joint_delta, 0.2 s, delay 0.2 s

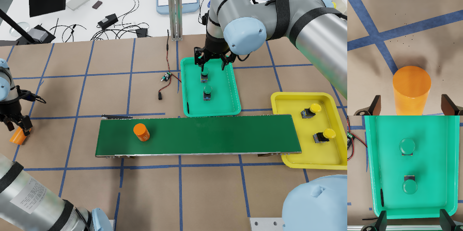R joints 100 -66 78 -103 -89 10, 630 -131 220, 0 0 -100, 1 -100 0, 71. L joints -54 -127 -89 -77 118 48, 466 710 36, -54 18 -82, -31 -95 0, 82. Camera 184 -18 792, 41 5 -91, -1 -100 -6

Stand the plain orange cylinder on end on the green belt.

R500500500500500500501 L502500491511502502501
